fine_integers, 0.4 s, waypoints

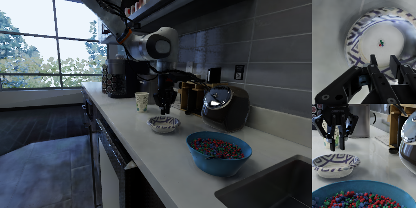R 644 -146 80, 2 1 -100, -95 31 -2, 27. Camera -10 -441 275, 86 45 -22, 47 -88 3
64450,-14564,7971,-18385,25232,-84,2688

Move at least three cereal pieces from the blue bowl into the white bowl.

63324,-14673,13937,-18581,25366,56,2674
